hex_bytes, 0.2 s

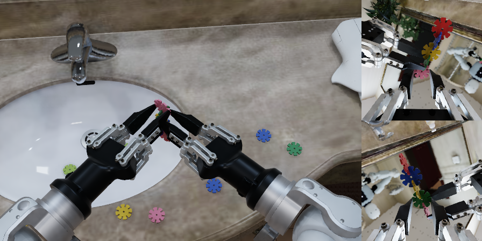R -19 678 420, -76 -2 64, -59 -38 -71, 31. L -35 659 419, 64 -1 76, -70 38 60, 31. Camera 963, 0 85 52, 100 0 0

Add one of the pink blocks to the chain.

8377EB80080B8217FEC2B7C07EA80E8007D4801D47
